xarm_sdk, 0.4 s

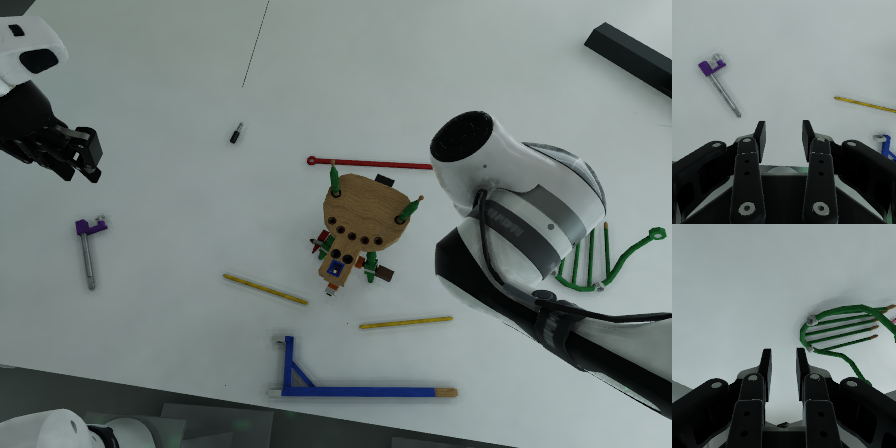R 425 -273 165, 2 -53 -85, 93 -29 21, 22. L 391 417 312, 0 0 -100, 5 -100 0, 38. Camera 140 8 756, 45 5 -89, 14 -99 1
right.set_servo_cartesian([424.6, -272.9, 165.2, 166.0, 29.3, 65.6])
right.set_gripper_position(215)
left.set_servo_cartesian([390.9, 417.4, 311.6, -179.9, 0.0, 2.7])
left.set_gripper_position(366)

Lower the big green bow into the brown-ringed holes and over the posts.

right.set_servo_cartesian([429.9, -334.5, 147.5, 167.1, 16.4, 46.1])
right.set_gripper_position(221)
left.set_servo_cartesian([390.8, 417.5, 311.6, -179.9, 0.0, 2.7])
left.set_gripper_position(363)
